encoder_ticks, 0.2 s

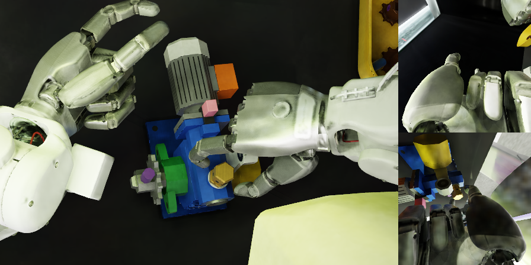R joints 91 -50 -9 115 -104 19 9, 315 -10 176, -20 17 -96, -60 -80 -2, 43, tips -51 -71 200, -46 -121 200, -22 -77 100, -1 -79 92, 17 -86 81. L joints 39 -72 35 125 1 -19 5, 431 102 321, 33 -88 33, 67 -3 -74, 62, tips -55 63 199, -53 136 200, -21 76 100, 0 78 94, 19 84 83. Camera 140 211 900, 29 -24 -93, -3 -97 24
3082,1484,1943,3359,860,2266,2152,43,-51,-71,200,-46,-121,200,-22,-77,100,-1,-79,92,17,-86,81,2492,1232,2451,3469,2055,1830,2106,62,-55,63,199,-53,136,200,-21,76,100,0,78,94,19,84,83

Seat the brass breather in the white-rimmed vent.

3103,1461,1953,3365,871,2280,2177,46,-51,-71,200,-46,-121,200,-22,-77,100,-1,-79,92,17,-86,81,2492,1232,2451,3469,2055,1830,2106,66,-55,63,199,-53,136,200,-20,76,100,0,78,94,19,84,83
